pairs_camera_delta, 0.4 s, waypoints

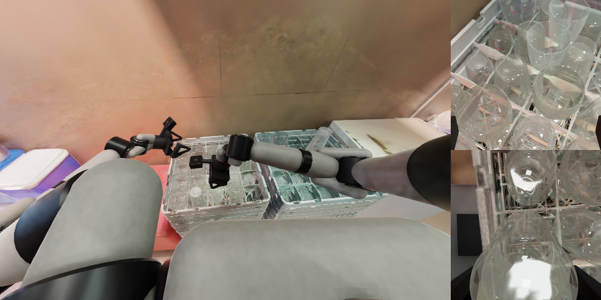R -48 119 566, -34 67 66, -5 -71 70, 59. L -191 -29 652, 70 2 71, 58 58 -58, 89. Base. Camera 1410, 0 -70 -71

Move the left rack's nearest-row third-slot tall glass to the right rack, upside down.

R: position x=+8 y=-54 z=-47 rotation rx=+0.3 ry=+0.0 rz=+0.8 grip=-41 | L: position x=+0 y=+0 z=+0 rotation rx=+0.0 ry=+0.0 rz=+0.0 grip=+1 | base forward=+0 left=+0 turn_left=+0.0
